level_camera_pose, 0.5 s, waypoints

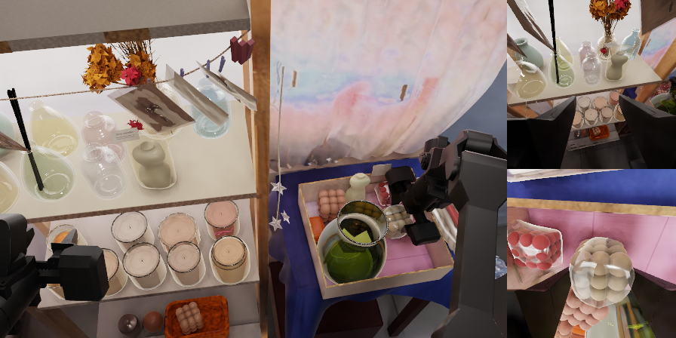R 335 954 516, -15 99 8, 21 11 -97, 59. L -264 500 246, 3 51 86, 100 0 -4, 52. Camera 649, -1 82 57, 100 2 0
R584738379485599508521511403059 L434625311503551586600500496052

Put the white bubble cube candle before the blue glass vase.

R587706376490599511546515412030
